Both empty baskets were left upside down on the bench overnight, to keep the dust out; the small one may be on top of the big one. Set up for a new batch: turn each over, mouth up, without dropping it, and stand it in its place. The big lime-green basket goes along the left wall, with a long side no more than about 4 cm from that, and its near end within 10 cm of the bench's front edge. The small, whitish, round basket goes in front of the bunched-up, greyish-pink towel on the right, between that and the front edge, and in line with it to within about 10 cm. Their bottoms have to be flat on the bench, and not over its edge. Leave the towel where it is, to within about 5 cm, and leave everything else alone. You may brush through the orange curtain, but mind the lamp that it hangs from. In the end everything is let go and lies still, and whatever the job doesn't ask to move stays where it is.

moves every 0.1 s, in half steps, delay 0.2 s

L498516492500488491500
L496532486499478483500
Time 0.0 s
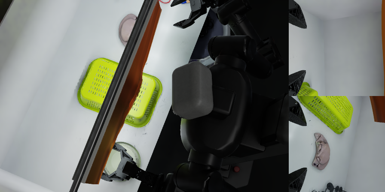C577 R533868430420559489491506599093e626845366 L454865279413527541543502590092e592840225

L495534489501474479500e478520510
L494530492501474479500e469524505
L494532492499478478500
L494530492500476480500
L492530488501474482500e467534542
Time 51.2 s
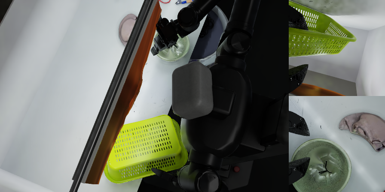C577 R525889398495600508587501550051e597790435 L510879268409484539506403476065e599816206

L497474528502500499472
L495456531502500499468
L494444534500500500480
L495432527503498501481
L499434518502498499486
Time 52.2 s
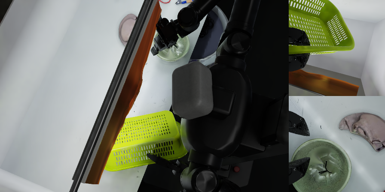C577 R525889398495600508587501550051e597790435 L508859278409485539506403476011e605806207

L498496501
L498496501
L500496500
L498496501
L498496501
L498496501
L498496501
L498496501
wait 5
L476486505485504496490
L451474509469508495490
L441464510463508497490
L441466512463508497490
L443468511465508496490
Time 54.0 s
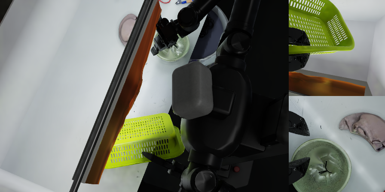C577 R525889398495600508587501550051e597790435 L501856280411493544503401490011e604803205

L444470513464508499490
L445476515464510499490
L445478515464510499490
L448482517463510502490
L449486519463508502490
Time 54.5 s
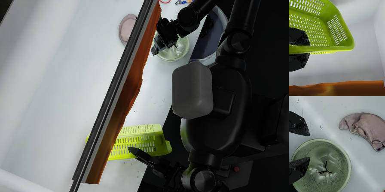C577 R525889398495600508587501550051e597790435 L488851284415513550499403523011e600803201

L452494520466508503490
L452494520464510503490
L456502518464510503490
L456502518465510505490
L460512519463510506490
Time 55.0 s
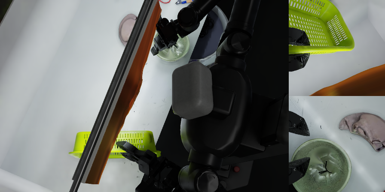C577 R525889398495600508587501550051e597790435 L476851288419531550501416554011e589815197

L460514519463510506490
L464520517465510505490
L466520516465510505490
L469520514463510506490
L471518513463510506490
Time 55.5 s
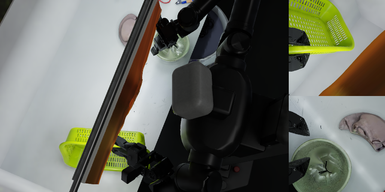C577 R525889398495600508587501550051e597790435 L468857293422545544509438578011e570829195

L474520510464508508490
L476524509464508508490
L479532507463510506490e427520514
L479534507464510508490e432518516
L481538502464510508490
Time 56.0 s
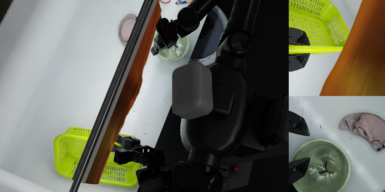C577 R525889398495600508587501550051e597790435 L462863295423554533518468593011e551838198

L485542500464508508490
L487544495463508511490
L489548496465508510490
L491554491464508508490
L492558488465508510490
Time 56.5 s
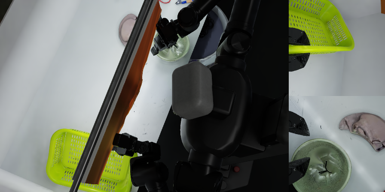C577 R525889398495600508587501550051e597790435 L458874295421557522527502596011e539842203

L493560485463508511490
L497564484463508511490e499516521
L497560484467508511490e506514517
L501554484475506507490
L501544484480504505490
